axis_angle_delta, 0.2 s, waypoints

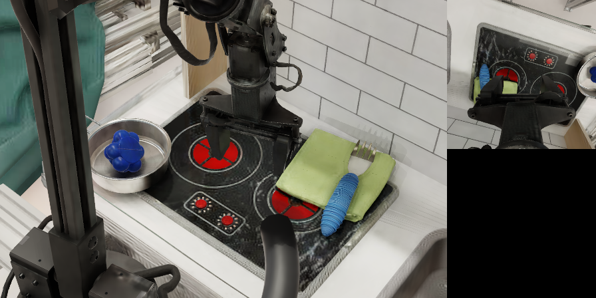R 243 40 93, 3 -5 -100, -29 95 -6, 56. Camera -169 -268 611, 54 45 -71, 64 -77 0

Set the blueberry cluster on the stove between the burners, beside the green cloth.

position: -1.0 3.8 -0.3; rotation: 0.12 0.08 0.99 7.4
